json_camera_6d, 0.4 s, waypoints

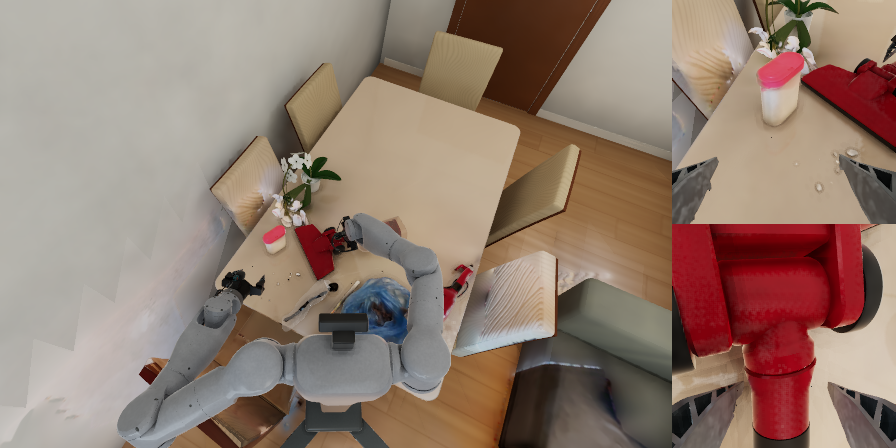R 44 50 1540, -18 13 98, -25 -96 8, 55. L -302 185 1297, 18 -38 91, 97 21 -11, 83. Camera 1389, 2 -50 -86
{"right": {"position": [0.044, 0.050, 1.540], "rotation": [-0.953, 0.228, -0.201, -0.249, -0.965, 0.084], "gripper": 0.055}, "left": {"position": [-0.302, 0.185, 1.297], "rotation": [0.148, -0.903, -0.404, 0.972, 0.209, -0.110], "gripper": 0.083}}

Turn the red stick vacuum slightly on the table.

{"right": {"position": [0.042, 0.052, 1.543], "rotation": [-0.952, 0.231, -0.201, -0.251, -0.964, 0.085], "gripper": 0.050}, "left": {"position": [-0.302, 0.185, 1.297], "rotation": [0.148, -0.903, -0.404, 0.972, 0.209, -0.110], "gripper": 0.083}}
